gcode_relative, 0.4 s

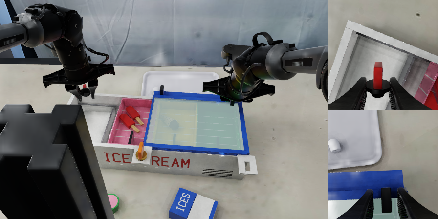R 435 -207 116, 57 -4 -82, -7 -100 0, 25. L 421 170 126, 19 1 -98, 28 -96 5, 25. Camera -157 -48 592, 75 2 -66, 3 -100 0

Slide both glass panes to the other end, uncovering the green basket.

T1 G91 G1 X0.0 Y0.0 Z0.0 A0.0 B0.0 C0.0 S23.9
T2 G91 G1 X-0.7 Y0.9 Z-1.9 A0.0 B0.0 C0.0 S14.5
